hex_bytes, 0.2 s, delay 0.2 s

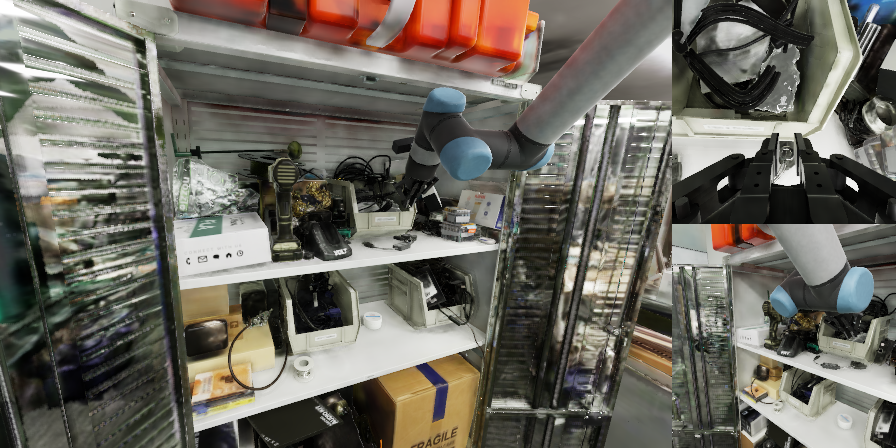R 208 81 765, -3 77 64, 93 -21 30, 13. Camera 527, 0 20 98, 100 -2 0

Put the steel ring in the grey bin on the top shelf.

89E7BB89073C70E7DDFFF
